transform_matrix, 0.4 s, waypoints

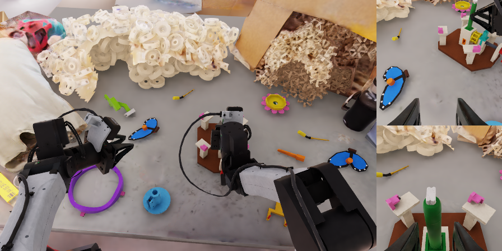R 446 -63 129, 94 11 -32, 12 -99 0, 31. L 297 207 192, 70 -57 -42, -63 -77 0, 34. Camera -66 -12 752, 62 8 -78, 13 -99 0
right matrix: 0.320 0.119 0.940 0.446 0.039 -0.993 0.112 -0.063 0.946 0.001 -0.323 0.129; gripper: 0.031
left matrix: 0.320 -0.633 0.704 0.297 -0.268 -0.774 -0.574 0.207 0.909 -0.005 -0.418 0.192; gripper: 0.034

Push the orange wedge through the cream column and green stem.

right matrix: 0.286 0.119 0.951 0.450 0.022 -0.993 0.118 -0.061 0.958 -0.012 -0.286 0.139; gripper: 0.032
left matrix: 0.320 -0.634 0.704 0.297 -0.268 -0.774 -0.574 0.207 0.909 -0.005 -0.417 0.192
